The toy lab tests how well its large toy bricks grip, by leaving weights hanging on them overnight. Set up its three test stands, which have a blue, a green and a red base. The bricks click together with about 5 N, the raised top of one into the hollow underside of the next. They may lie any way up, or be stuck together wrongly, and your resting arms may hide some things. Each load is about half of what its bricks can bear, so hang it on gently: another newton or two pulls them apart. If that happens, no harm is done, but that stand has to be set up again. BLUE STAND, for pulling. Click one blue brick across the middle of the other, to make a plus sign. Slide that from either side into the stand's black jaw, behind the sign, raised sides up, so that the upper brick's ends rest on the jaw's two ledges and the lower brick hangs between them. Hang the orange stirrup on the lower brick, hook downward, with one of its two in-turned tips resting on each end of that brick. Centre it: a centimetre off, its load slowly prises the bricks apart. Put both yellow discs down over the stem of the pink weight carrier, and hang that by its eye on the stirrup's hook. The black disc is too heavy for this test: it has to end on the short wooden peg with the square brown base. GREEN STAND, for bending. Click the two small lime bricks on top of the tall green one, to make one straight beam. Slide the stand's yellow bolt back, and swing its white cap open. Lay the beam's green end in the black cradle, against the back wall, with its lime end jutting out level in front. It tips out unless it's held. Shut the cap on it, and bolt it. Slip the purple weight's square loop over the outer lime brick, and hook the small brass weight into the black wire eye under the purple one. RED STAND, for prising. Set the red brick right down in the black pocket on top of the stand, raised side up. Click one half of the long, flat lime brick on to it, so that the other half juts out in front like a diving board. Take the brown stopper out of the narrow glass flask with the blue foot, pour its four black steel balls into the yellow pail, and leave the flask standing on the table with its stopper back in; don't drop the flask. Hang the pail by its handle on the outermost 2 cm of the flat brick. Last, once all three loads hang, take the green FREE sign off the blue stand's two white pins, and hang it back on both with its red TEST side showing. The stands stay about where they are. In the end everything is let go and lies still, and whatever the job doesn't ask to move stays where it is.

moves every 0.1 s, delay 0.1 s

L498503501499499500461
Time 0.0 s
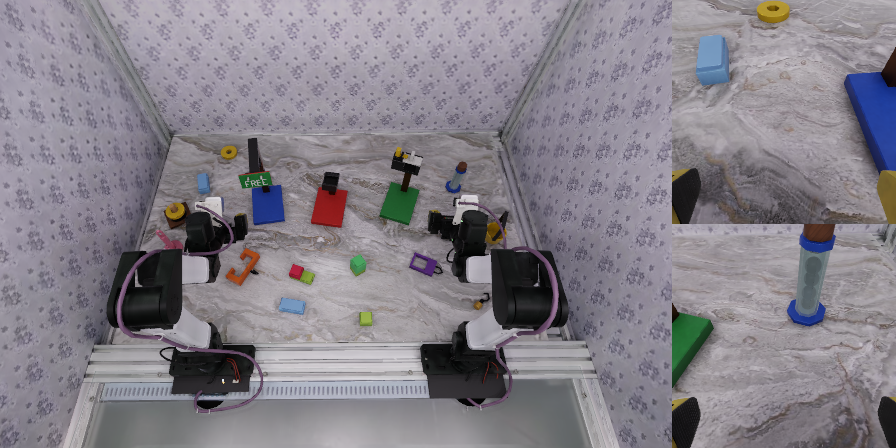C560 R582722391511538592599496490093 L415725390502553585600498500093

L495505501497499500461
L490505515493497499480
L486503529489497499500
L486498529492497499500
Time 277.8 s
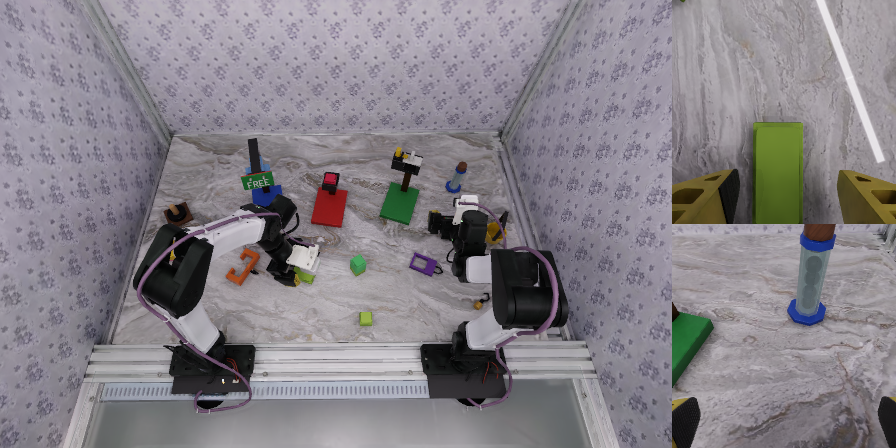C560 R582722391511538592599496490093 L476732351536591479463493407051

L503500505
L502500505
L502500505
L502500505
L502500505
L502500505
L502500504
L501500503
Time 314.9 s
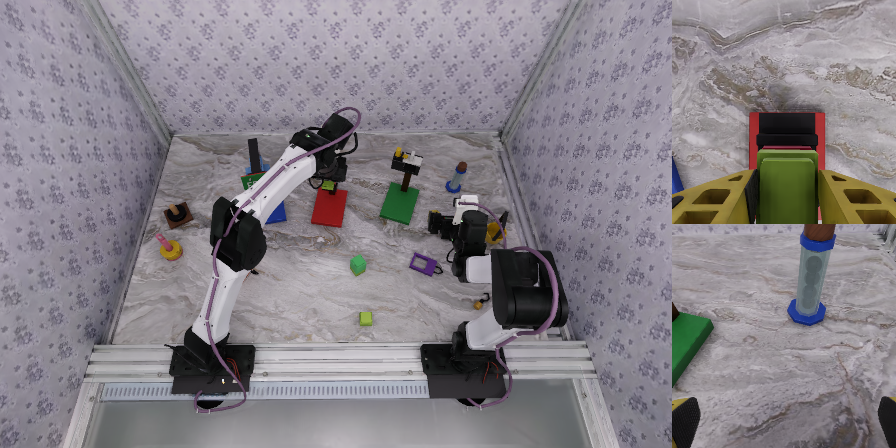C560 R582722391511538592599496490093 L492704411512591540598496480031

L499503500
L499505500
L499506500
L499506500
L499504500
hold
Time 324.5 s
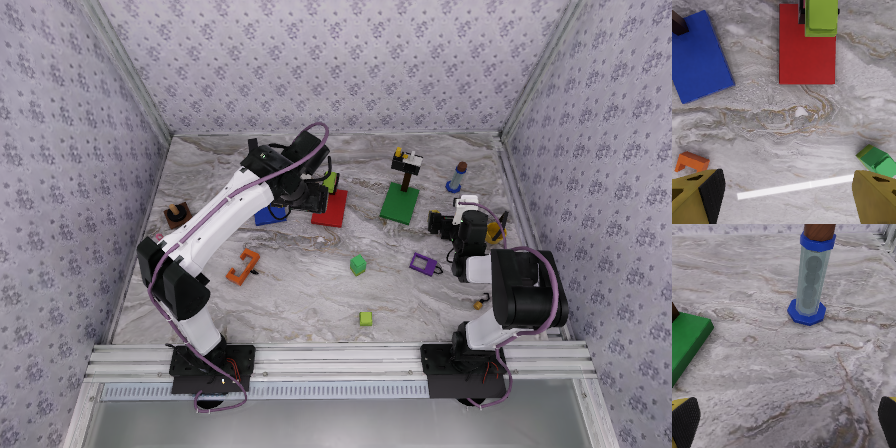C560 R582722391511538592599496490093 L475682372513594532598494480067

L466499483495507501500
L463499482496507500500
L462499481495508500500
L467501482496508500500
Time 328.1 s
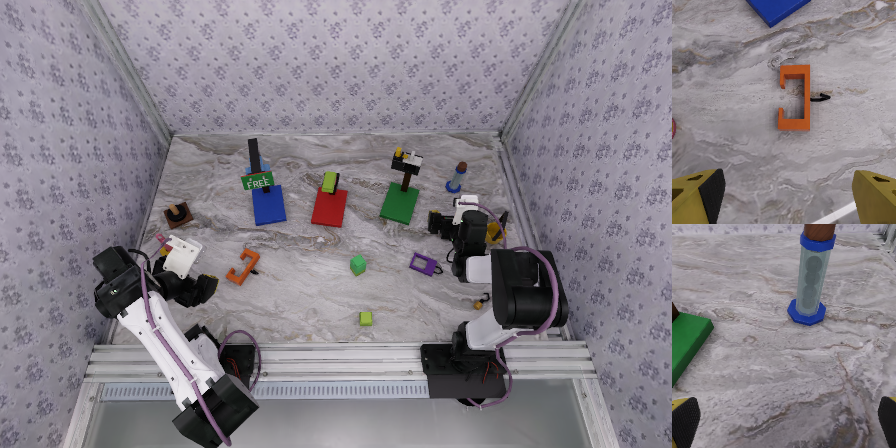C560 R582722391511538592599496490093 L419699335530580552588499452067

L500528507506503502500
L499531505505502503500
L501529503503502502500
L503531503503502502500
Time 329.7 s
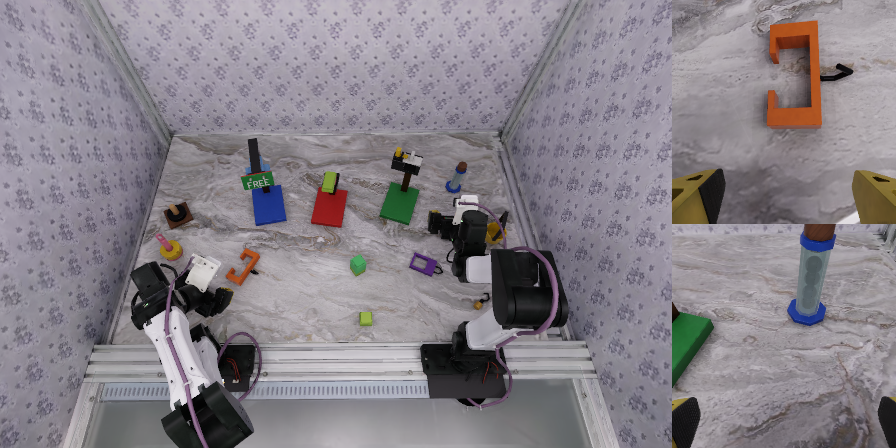C560 R582722391511538592599496490093 L420723338530580552587500450067

L504513502
L504511501
L503509500
L504509500
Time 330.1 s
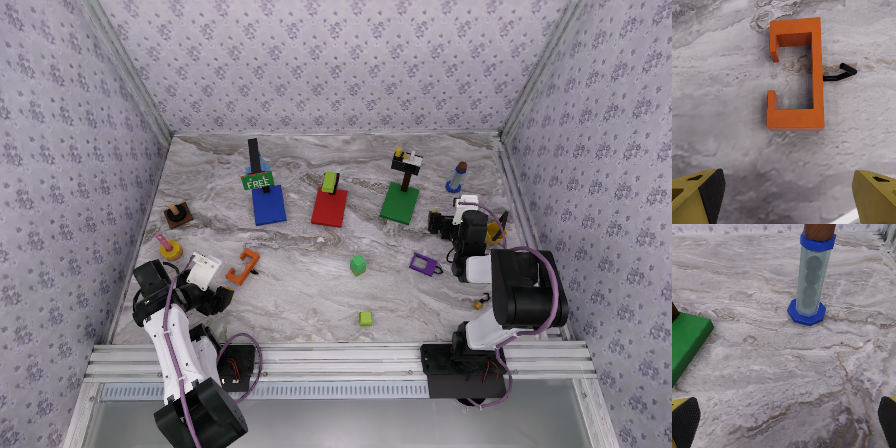C560 R582722391511538592599496490093 L420725339531580551587498450067

L505509499
L505509499
L505509499
L505509499
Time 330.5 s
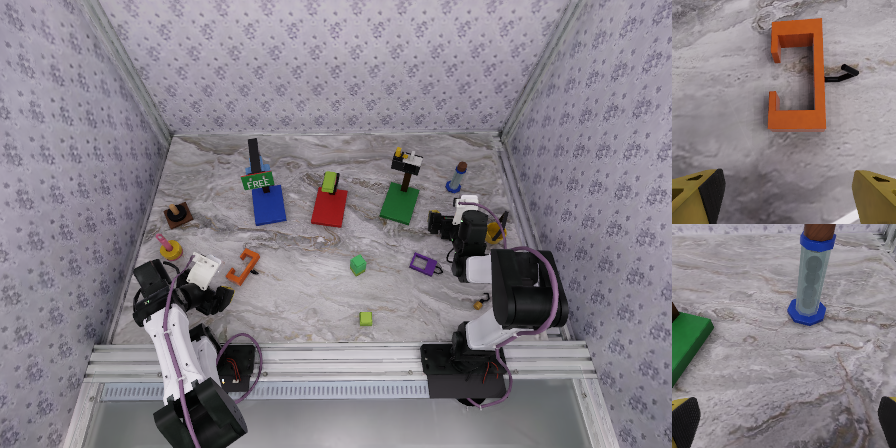C560 R582722391511538592599496490093 L420725339531580551587498451067

L505509498
L505509498
L505509498
L504509498
L504509498
L505509498
L505509498
L504509498
L504509498
L505509498
L505509498
L504509498
L504509498
L505509498
L505509498
L505509498
L505509498
L504509498
L504509498
L505509498
L505509498
L504509498
L505509498
L505509498
L504509498
L504509498
L504509498
L505509498
L505509498
L504506499
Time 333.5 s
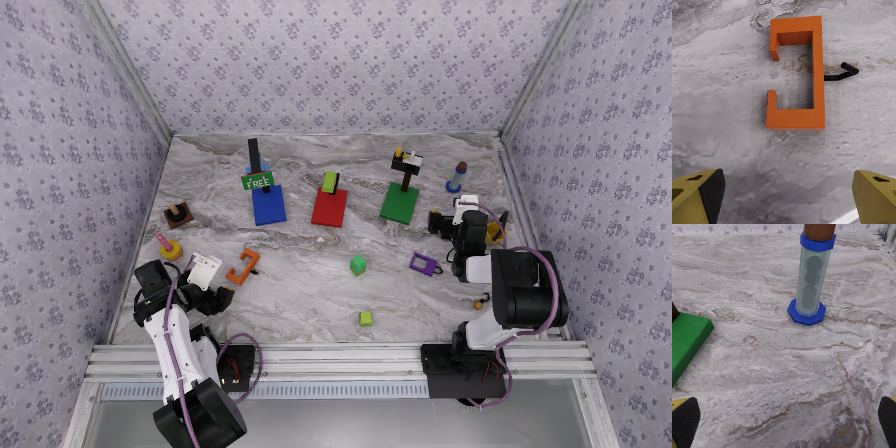C560 R582722391511538592599496490093 L421726339531581550587497451067

L503504500
L503504500
L503504500
L503504500
L503504500
L503503501
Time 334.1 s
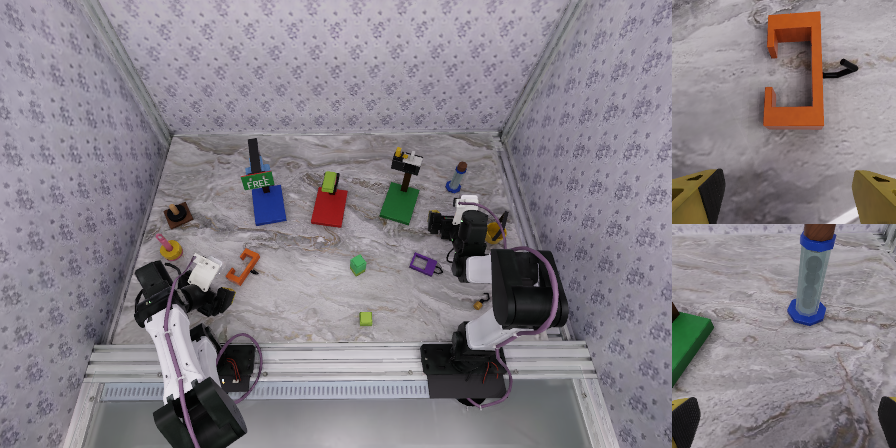C560 R582722391511538592599496490093 L421727338531581550587497451067

L502501501
L502499501
L502499501
L502499501
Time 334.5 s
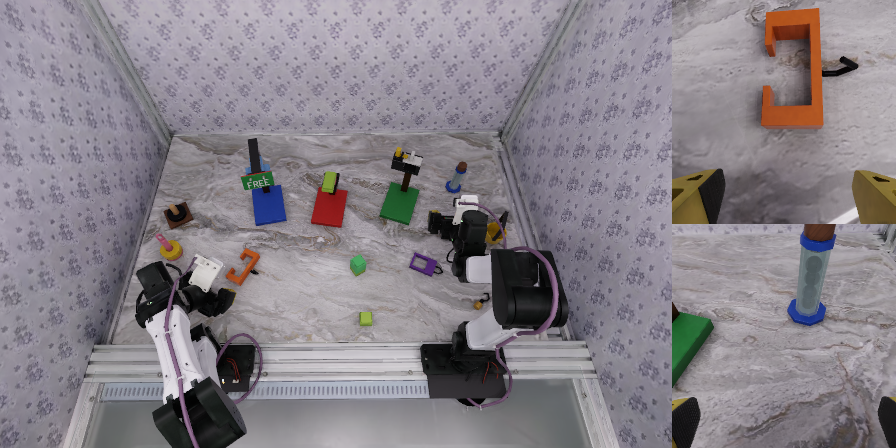C560 R582722391511538592599496490093 L421727339531581550587497450067

L502499501
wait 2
L504506505
L505511508
L505514510500500499500
L500510509
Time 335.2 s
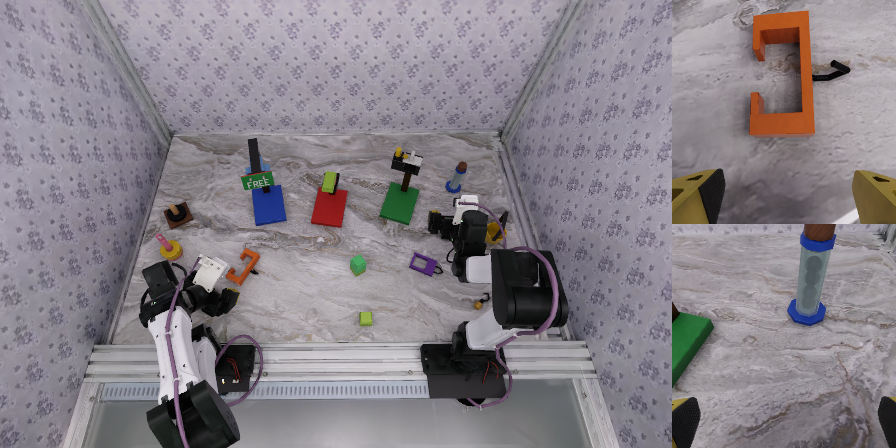C560 R582722391511538592599496490093 L424729340534580550585496448067

L497508510500497500500
L496507509500497501500
L497508508
L498508508
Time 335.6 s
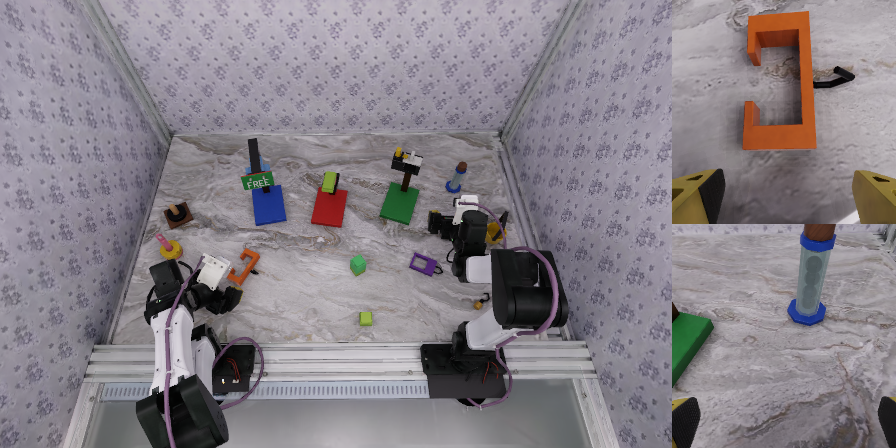C560 R582722391511538592599496490093 L425732342536579549585494448067

L498508508
L498508508500497502500
L496506506500497502500
L495503505500497502500
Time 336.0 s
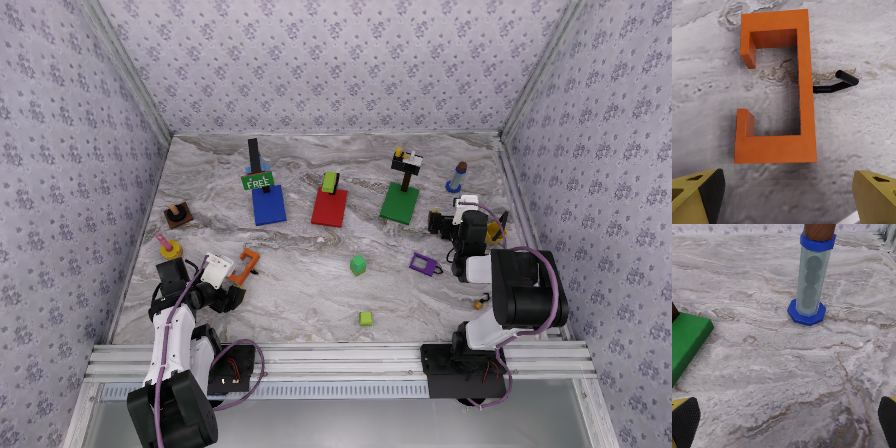C560 R582722391511538592599496490093 L426735343536579549585493448067

L494501504501497502500
L495501502
L496502501
L496502501
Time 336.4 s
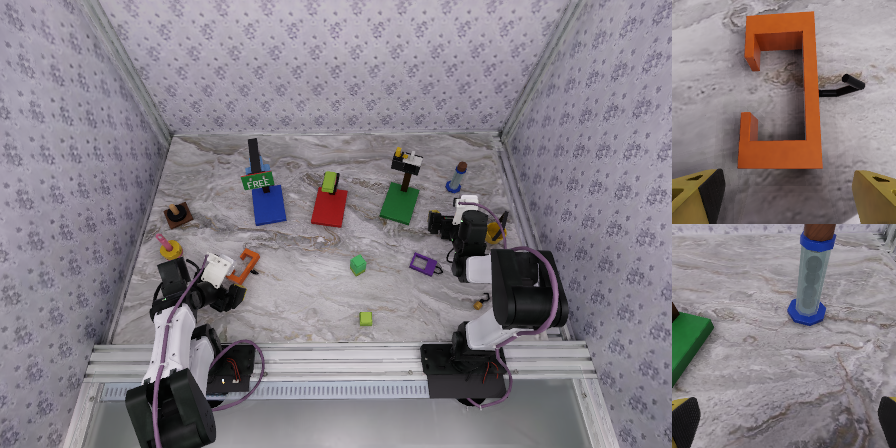C560 R582722391511538592599496490093 L426735344535579550586494449067

L496501501
L496501501
L496501501
L496501501
L496501501
L496501501
L496501501
L496501501
L496501501
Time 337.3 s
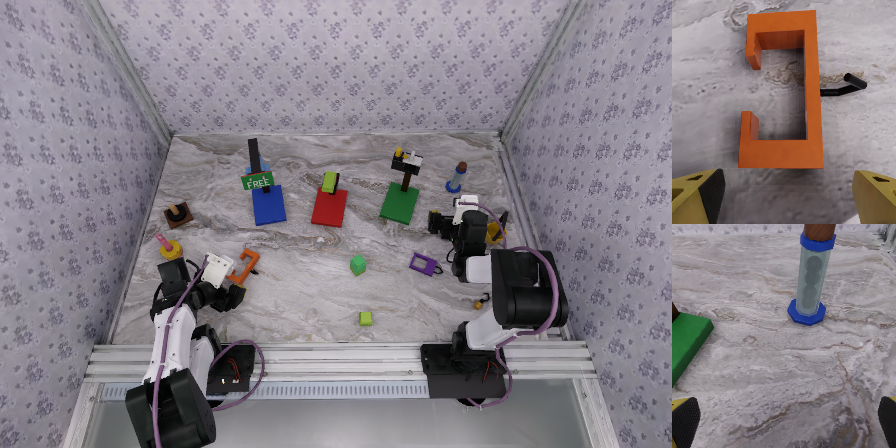C560 R582722391511538592599496490093 L426735344535579550586494450067

L497501501
hold
L500503502
L501505503
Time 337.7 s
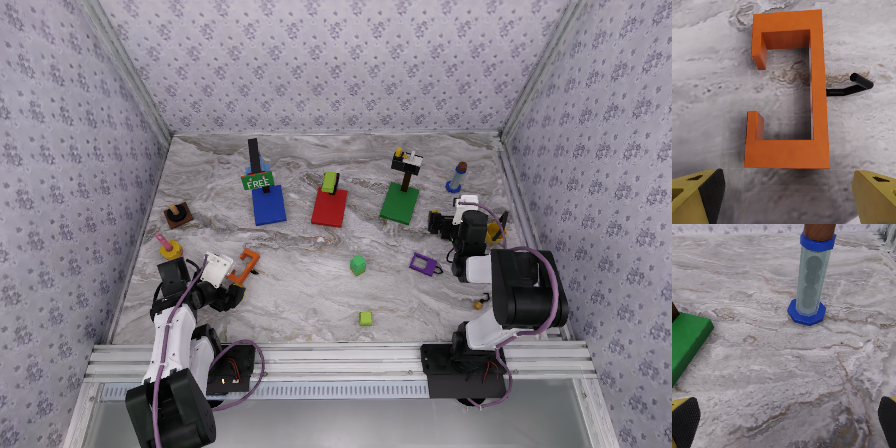C560 R582722391511538592599496490093 L425735344534579551586495450067

L502507504
L502508505
L501507507
L500505507
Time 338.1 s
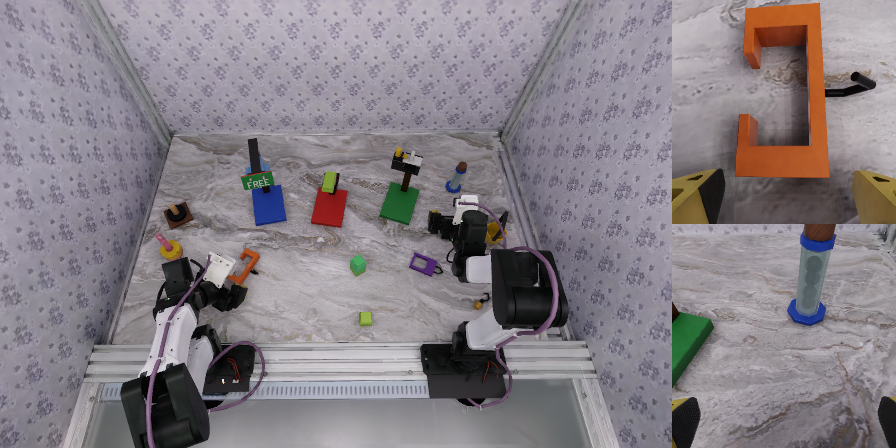C560 R582722391511538592599496490093 L426738345534580549586495449067

L499502506
L498500504
L499500502500500500466
L499500501500500500466
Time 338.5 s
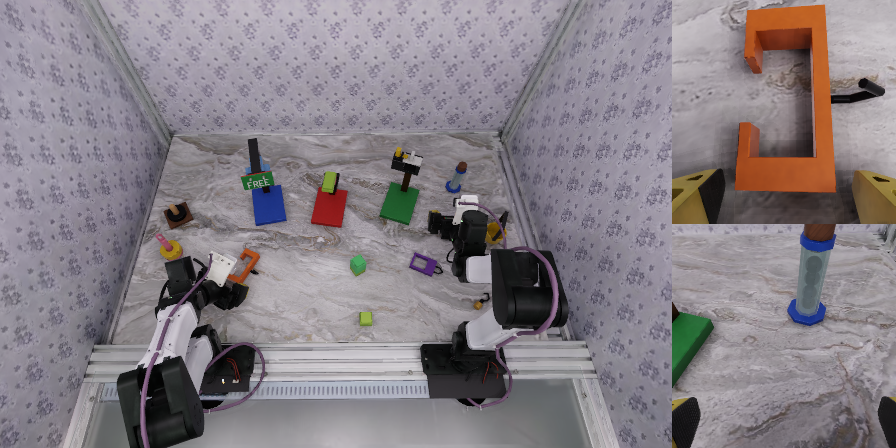C560 R582722391511538592599496490093 L426738346534580550586495450051

L499500501500500500483
L499500500500500500489
L499500500500500500489
L499500500500500500489
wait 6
L499495502
L498490504501500500490
L499482503
L500473503
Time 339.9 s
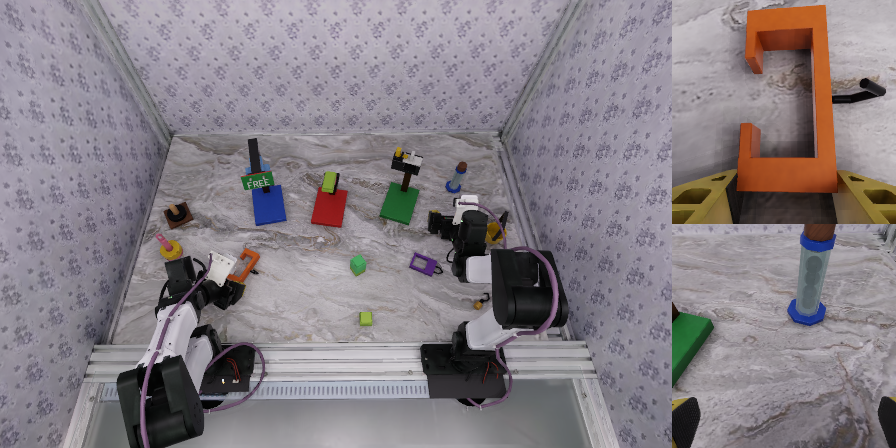C560 R582722391511538592599496490093 L426738346534580550586495450046

L501469503
L501468503501501501490
L503475502501502502490
L504480501501503503490
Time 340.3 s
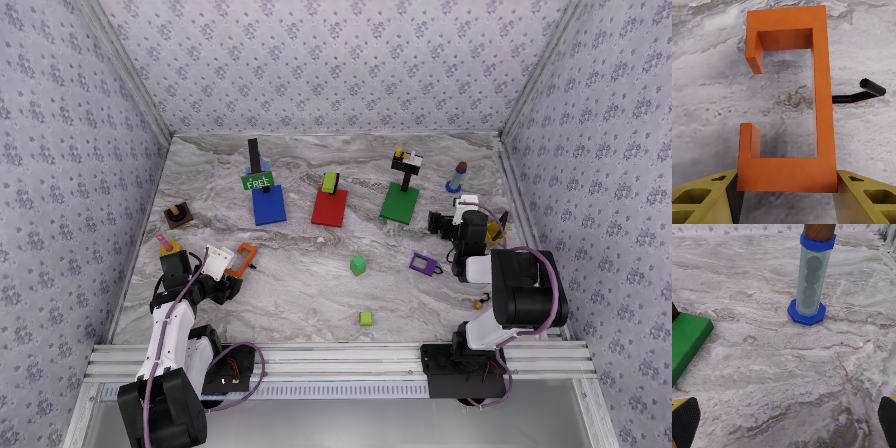C560 R582722391511538592599496490093 L426731348533579551586496450046

L504489501501502503490
L502495501501501502490
L503494506504502504490
L506492510506503506490
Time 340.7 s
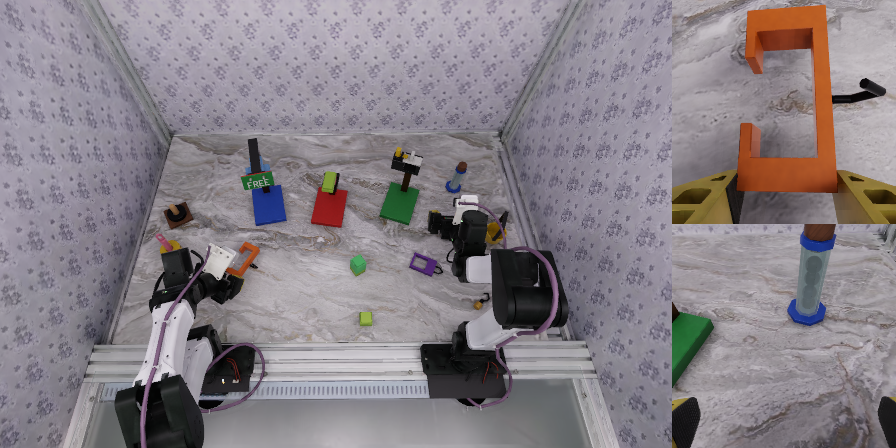C560 R582722391511538592599496490093 L427729347534580550585497447046

L510492515508505508490
L512493519510505508490
L512492521512504508490
L511491522514504508490
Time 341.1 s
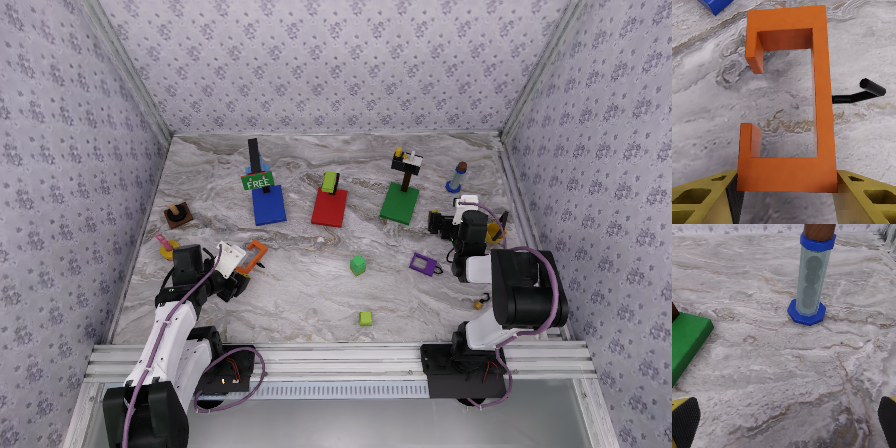C560 R582722391511538592599496490093 L432728350533579551579506439046

L510488524515503507490
L509486525516503507490
L509484525517504507490
L509483525518506508490
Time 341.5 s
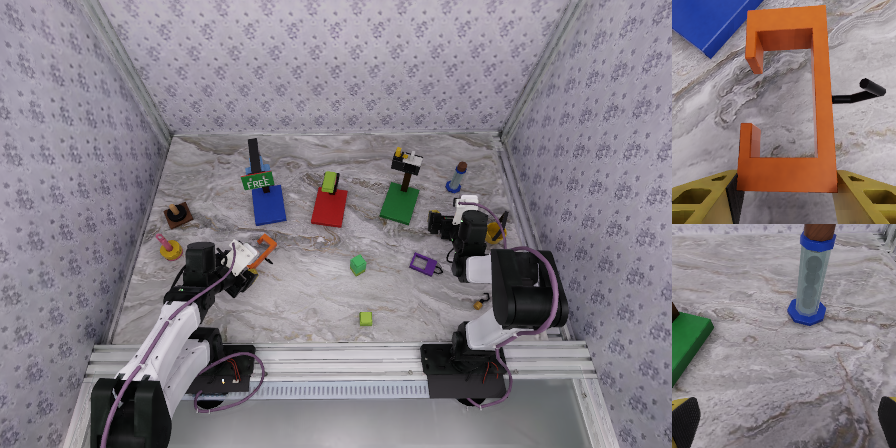C560 R582722391511538592599496490093 L437727356533575558573519434046

L509481525519507509490
L509480526520507509490
L510477528523508510490
L510476529524509511490
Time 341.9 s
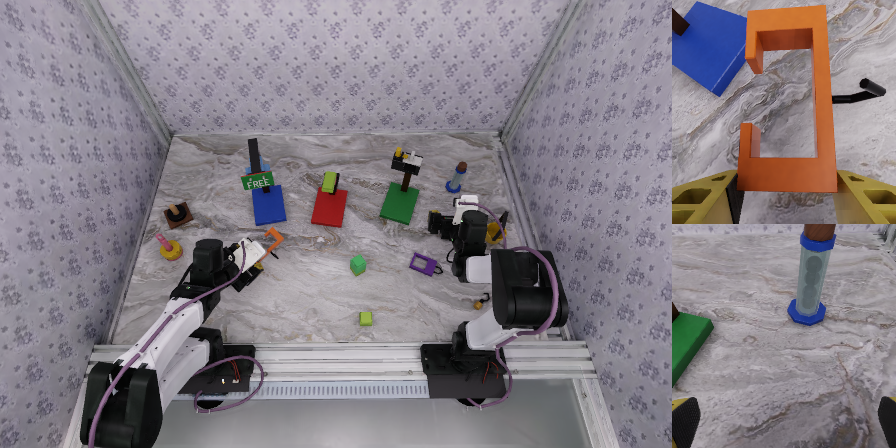C560 R582722391511538592599496490093 L440725361533570564565532431046

L509472531527510512490
L508469531528510513490
L507468530529510514490
L508467529529510514490
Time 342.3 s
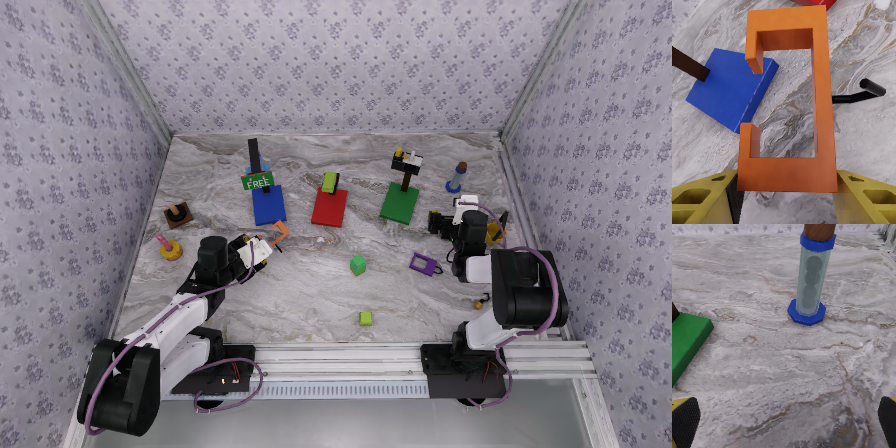C560 R582722391511538592599496490093 L443722367533562571554549432046

L507467527529510515490
L507467525529510515490
L511465522530511514490
L515464518530513513490
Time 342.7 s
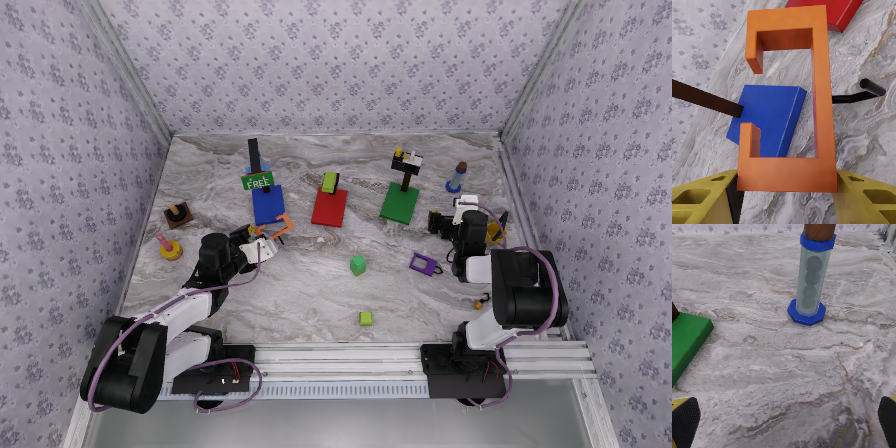C560 R582722391511538592599496490093 L445717374533552579538569439046

L509468514524509509490
L503472511518505505490
L501472511519504506490
L502473512522506509490
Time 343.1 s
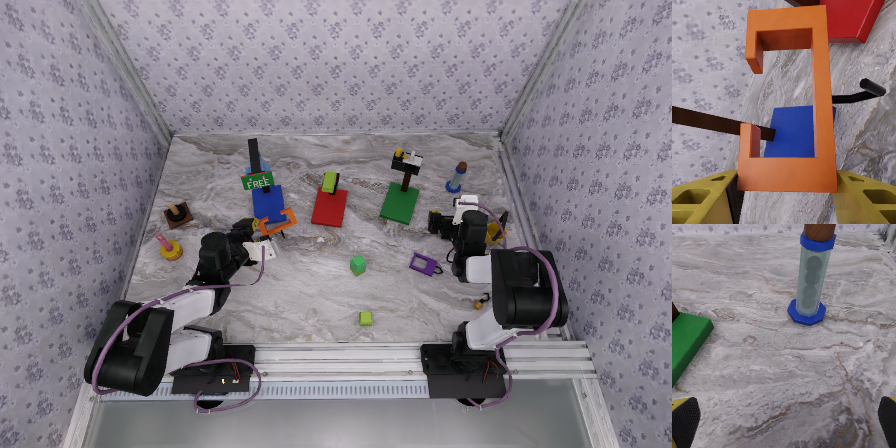C560 R582722391511538592599496490093 L447711378536540584526583450046

L500471513525506512490
L498467513528506513490
L496461512530506514490
L493459511531507514490
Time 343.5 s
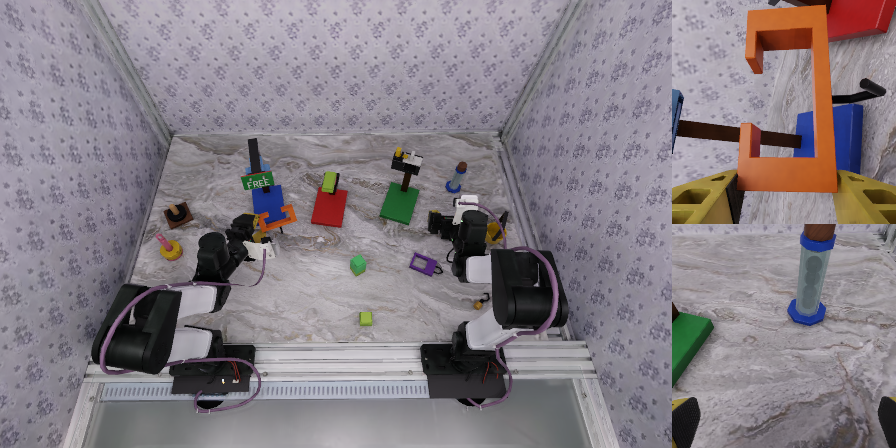C560 R582722391511538592599496490093 L446708380536532588514591462046

L489460508530507514490
L487463506529507514490
L488461506528506513490
L490458508527506512490
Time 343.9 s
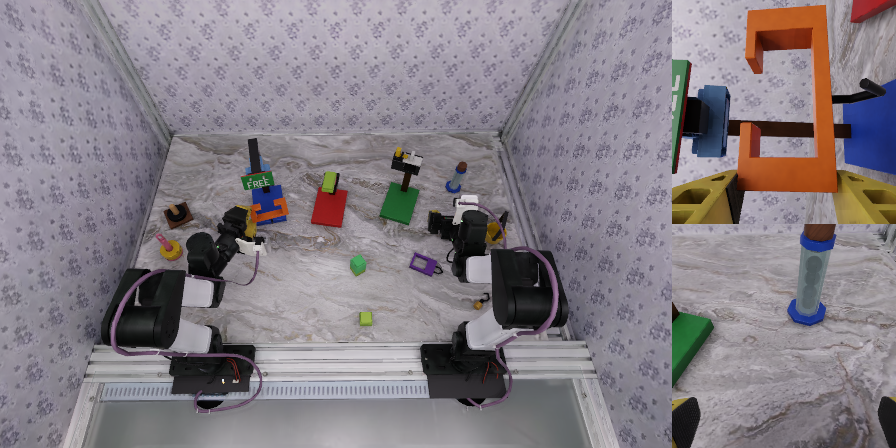C560 R582722391511538592599496490093 L440701384536515592499599484046

L496463507522504509490
L501468507517502505490
L501474507513502504490
L497478508511501503490
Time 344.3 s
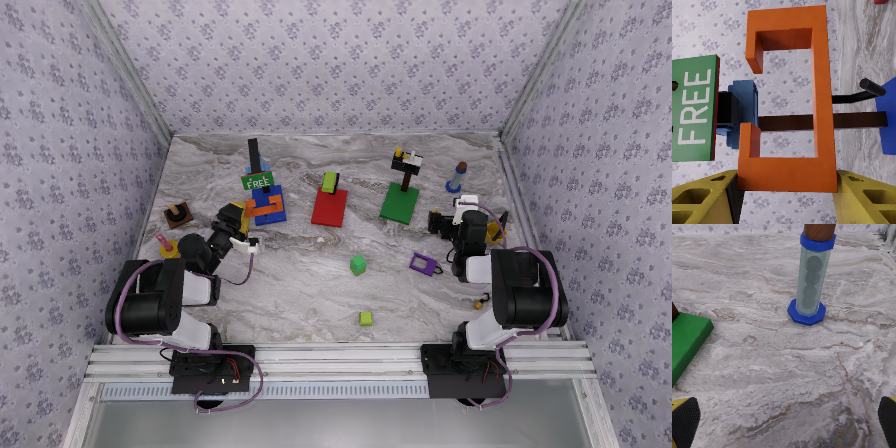C560 R582722391511538592599496490093 L439697384538507592492600496046

L497484505508501502490
L498488503505500500490
L500490501504501499490
L500491500503500498490
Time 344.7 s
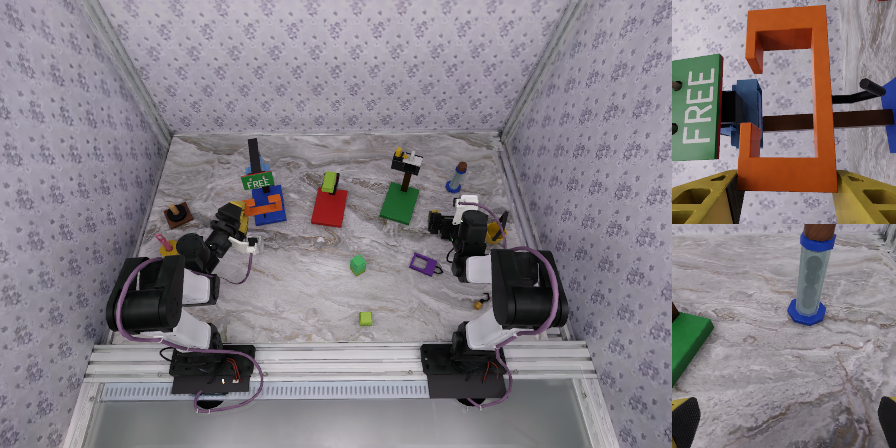C560 R582722391511538592599496490093 L438697384539507592491600497046

L500493503502500498490
L499495506500500497490
L498496508499500496490
L499496508499500497490
L498494508500500497490
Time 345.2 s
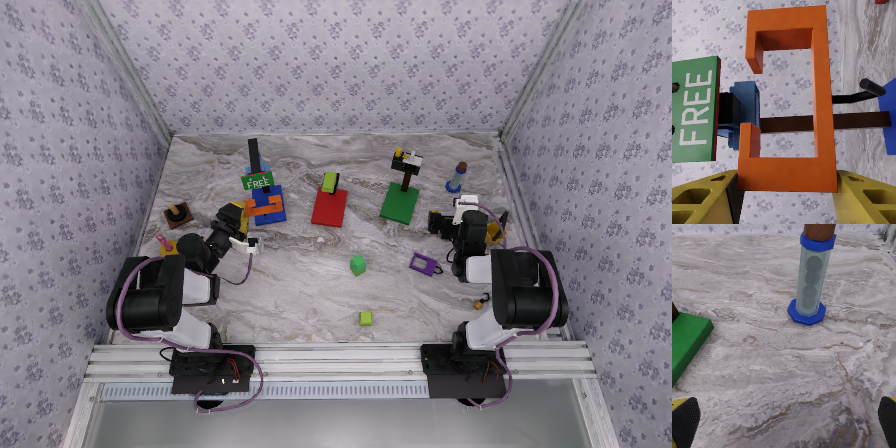C560 R582722391511538592599496490093 L439698385539508592492600495046

L498493507
L498493507
L498493507
L498493507
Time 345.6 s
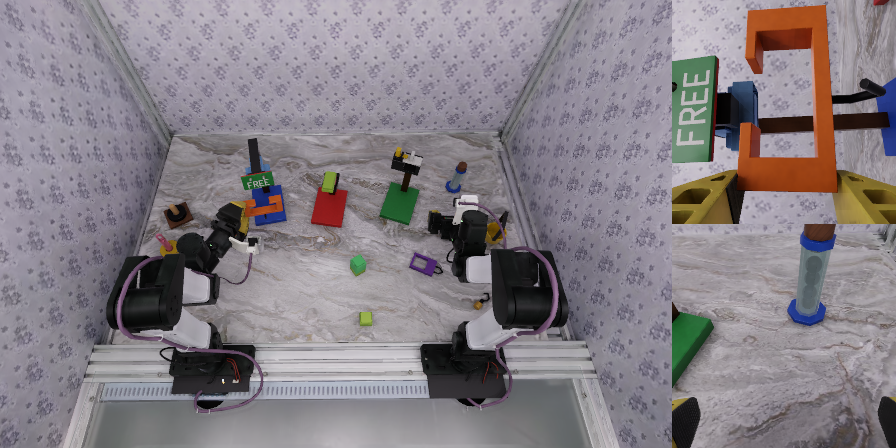C560 R582722391511538592599496490093 L439698385540508591492600495046

L498492507
L498492507501499497490
L499494505
L499496504
L499496504
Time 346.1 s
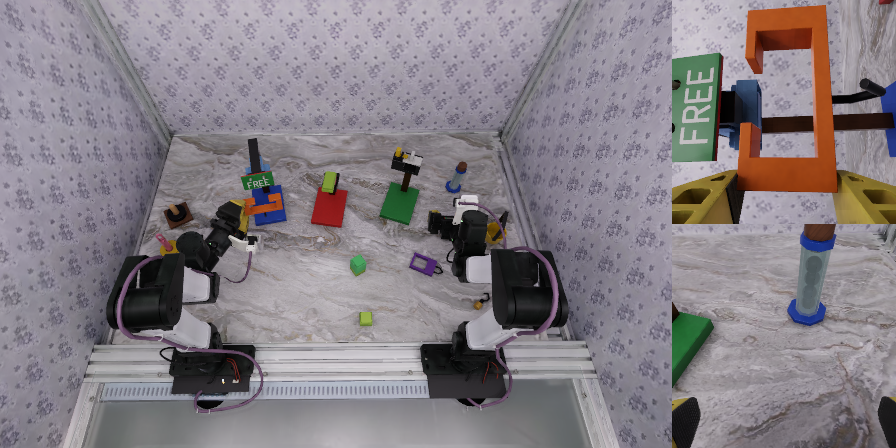C560 R582722391511538592599496490093 L439697385540507592493600496046

L499496504
L499496504
L499496504
L499496504
L499496504
L499496504
L499497503
L499499502
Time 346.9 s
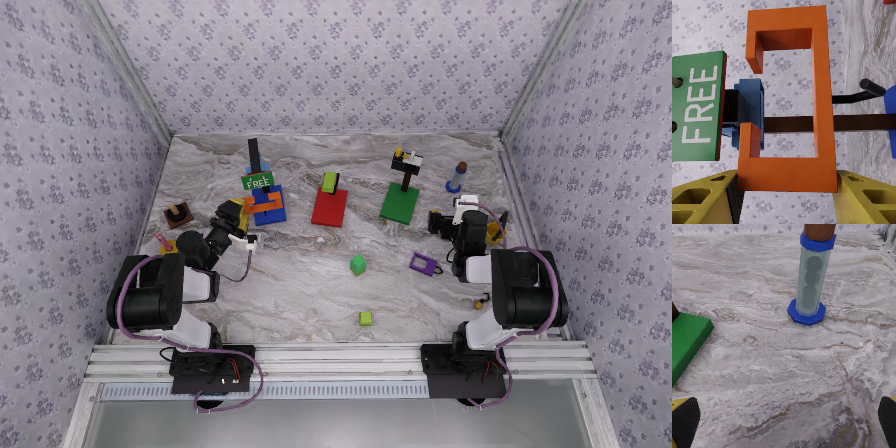C560 R582722391511538592599496490093 L439696386540506592494600496046

hold
hold
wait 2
L499498504
L498496508
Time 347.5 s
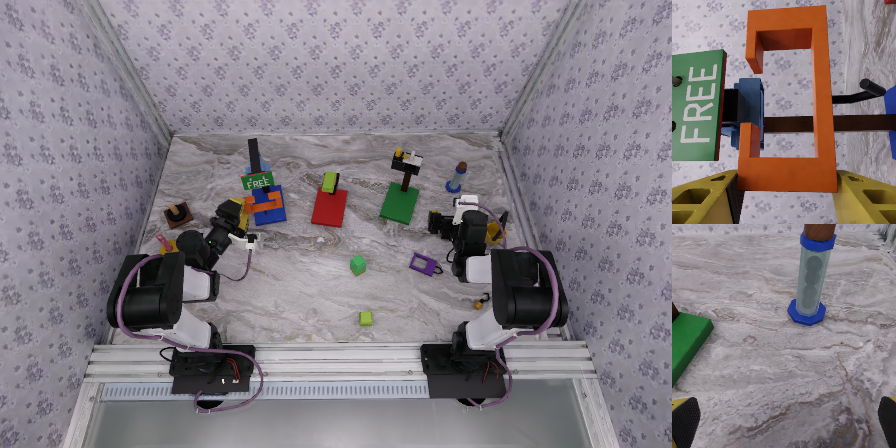C560 R582722391511538592599496490093 L438696386540506592494600496046

L498496511501500501490
L497497512
L497501511500500500490
L497501510
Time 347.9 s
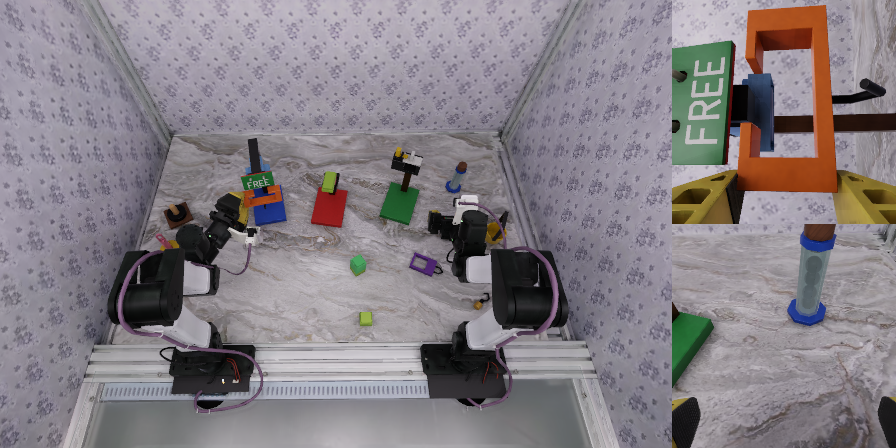C560 R582722391511538592599496490093 L438693391540504592494600498046

L496501508
L496497507
L496497507
L497499507500500501490
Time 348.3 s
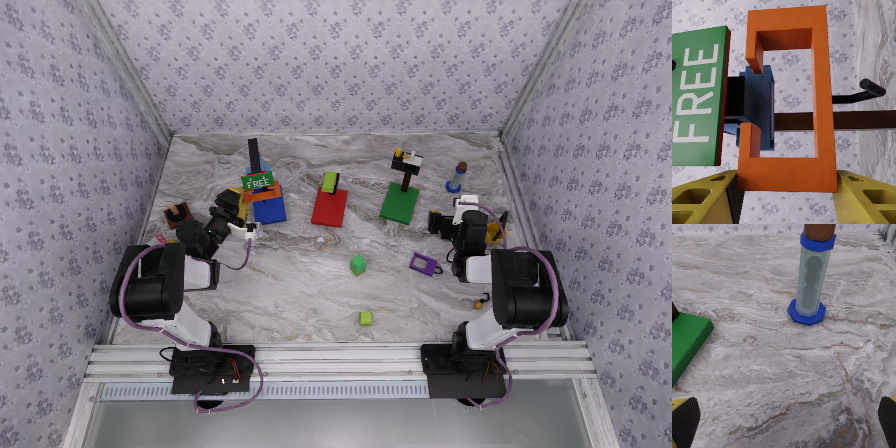C560 R582722391511538592599496490093 L437693393539503592494600499046

L498501504
L499503502
L499505500
L499504500
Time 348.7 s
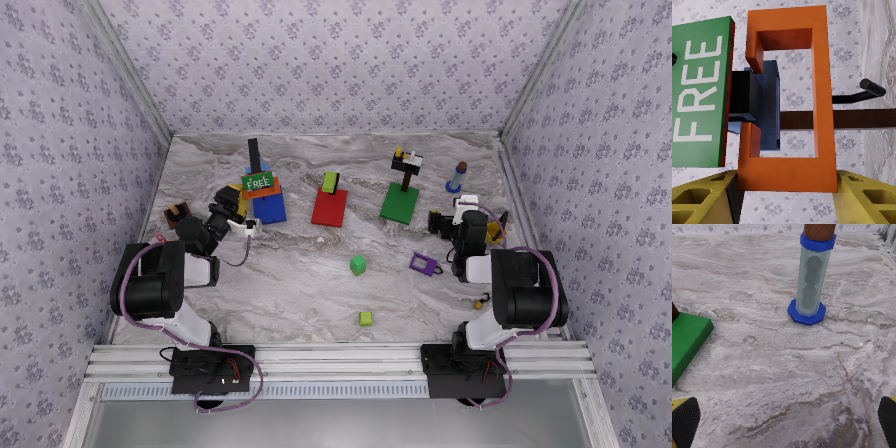C560 R582722391511538592599496490093 L437692394539503592494600499046

L499504500
L499503500
L499503500
L499503500
L499503500
L499503500
L499503500
L499502500
hold
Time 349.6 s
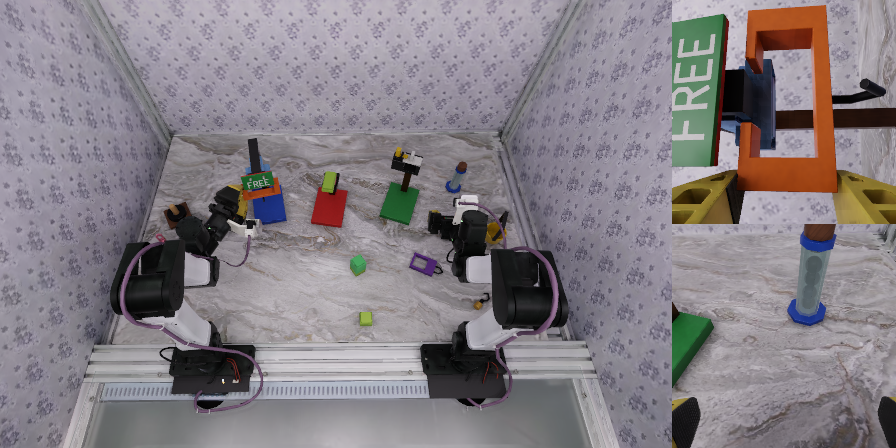C560 R582722391511538592599496490093 L437693395539504592494600498045

hold
hold
hold
hold
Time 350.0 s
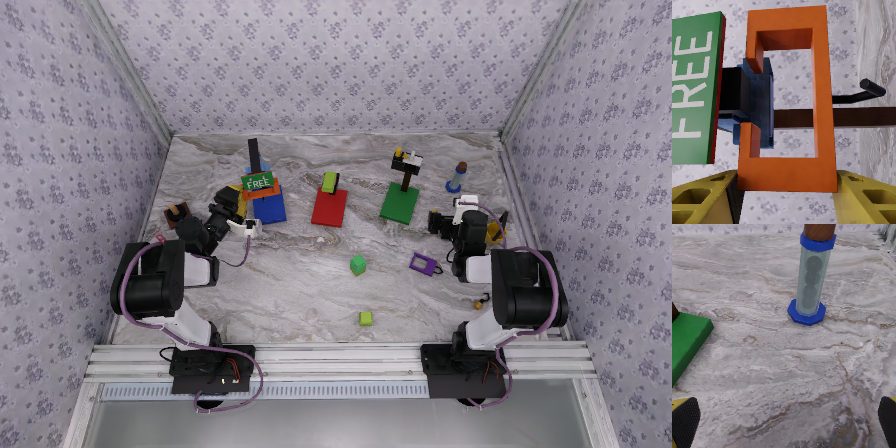C560 R582722391511538592599496490093 L437693395539504592494600498045

hold
hold
hold
L500499500
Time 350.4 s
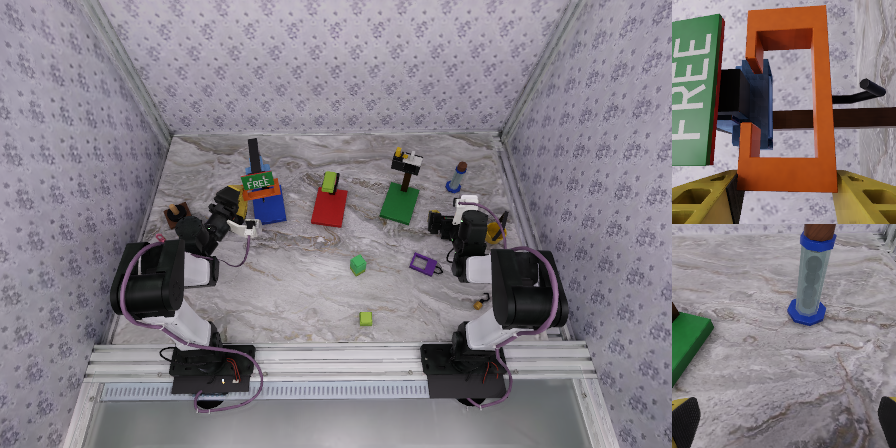C560 R582722391511538592599496490093 L437693395539504592494600498045

L500498500
L500498500
L500497500
L500497500
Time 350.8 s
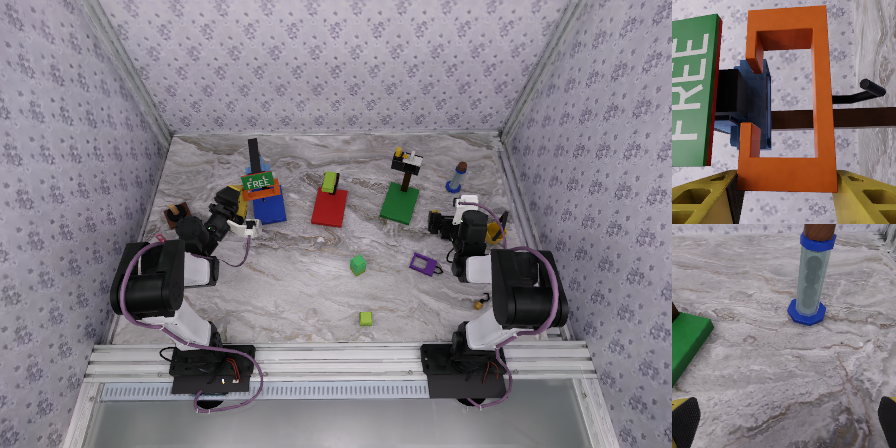C560 R582722391511538592599496490093 L437694395539505592493600498045

L500497499
L500496499
L500496499
L500496499
L500496499
L500496499
L500496499
L500496499
L500496499
L500496499
L500496499
L500496499
L500496499
L500497499
hold
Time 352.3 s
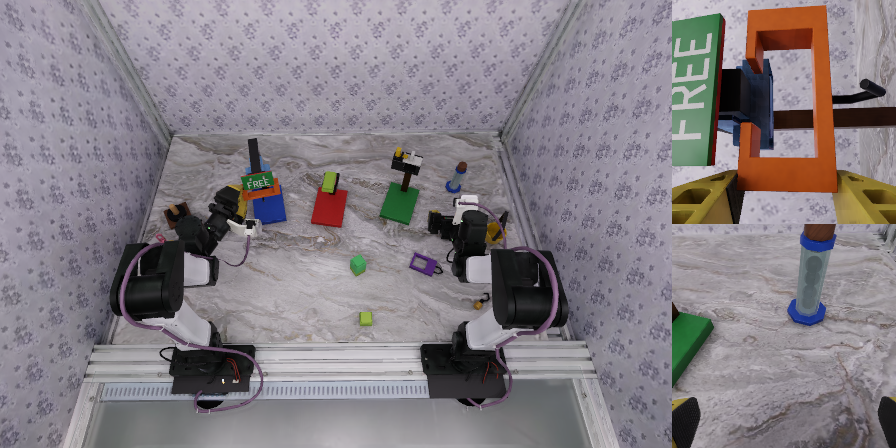C560 R582722391511538592599496490093 L437693395539504592493600498045

hold
L500498500
L500495501500501499490
L500492502
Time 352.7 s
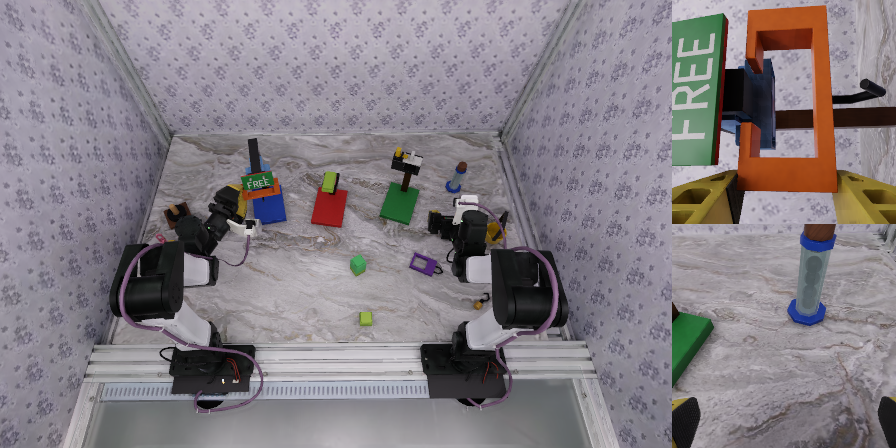C560 R582722391511538592599496490093 L437693395539504592493600498045

L500491502
L501491503
L501492502500501499490
L501492503
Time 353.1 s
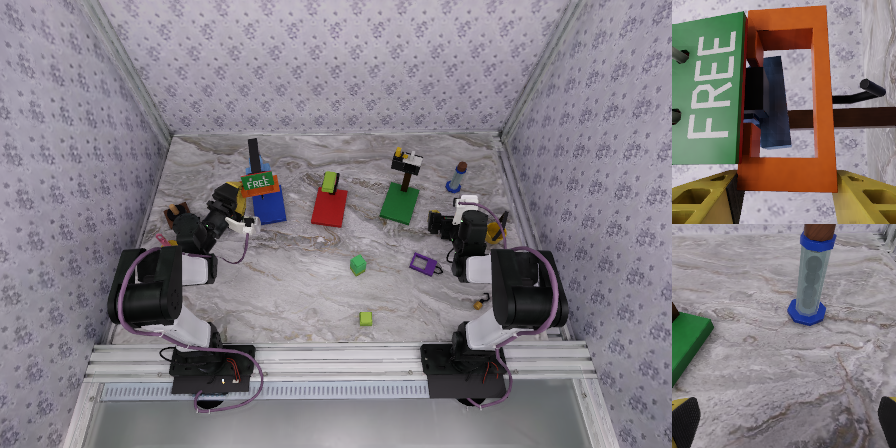C560 R582722391511538592599496490093 L437690395540503592493600499045

L501491503
L500493502
L500496502
hold
